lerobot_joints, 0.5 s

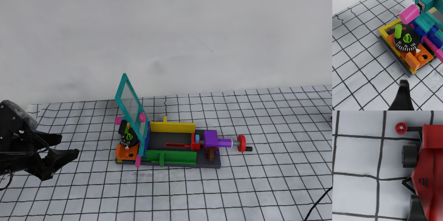R joints -38 131 -98 25 47 -60, 433 -576 26, 39 4 -92, 10 -100 0, 40. L joints 34 66 -39 -59 62 99, 277 273 206, 60 -49 -63, -63 -77 0, 58. Camera 24 39 577, 69 2 -72, -1 -100 -4
{"right_j1.pos": -37.8, "right_j2.pos": 131.1, "right_j3.pos": -98.2, "right_j4.pos": 24.9, "right_j5.pos": 46.8, "right_j6.pos": -60.3, "right_grip.pos": 39, "left_j1.pos": 34.0, "left_j2.pos": 66.3, "left_j3.pos": -39.1, "left_j4.pos": -59.2, "left_j5.pos": 61.9, "left_j6.pos": 98.9, "left_grip.pos": 58}

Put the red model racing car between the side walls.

{"right_j1.pos": -37.8, "right_j2.pos": 128.4, "right_j3.pos": -99.7, "right_j4.pos": 23.1, "right_j5.pos": 51.1, "right_j6.pos": -57.9, "right_grip.pos": 0, "left_j1.pos": 34.0, "left_j2.pos": 66.3, "left_j3.pos": -39.1, "left_j4.pos": -59.2, "left_j5.pos": 61.9, "left_j6.pos": 98.9, "left_grip.pos": 59}
